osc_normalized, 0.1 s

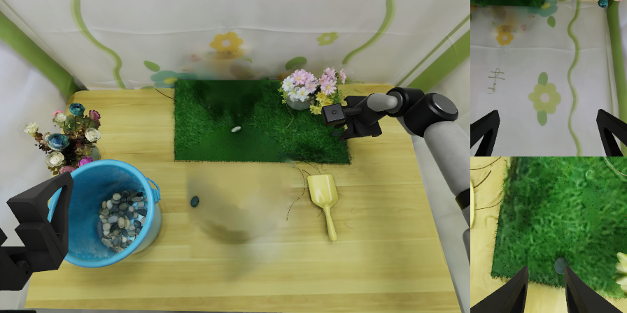R 516 -224 60, -7 30 -95, 99 17 -2, 33. L 282 253 464, 80 -1 -60, 0 100 -2, 89. Camera 219 35 731, 33 2 -95, 1 -100 -2

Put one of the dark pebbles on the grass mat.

[0.013, -0.002, -0.019, 0.000, 0.000, 0.000, 0.26, 0.000, 0.000, 0.000, 0.000, 0.000, 0.000, -0.98]
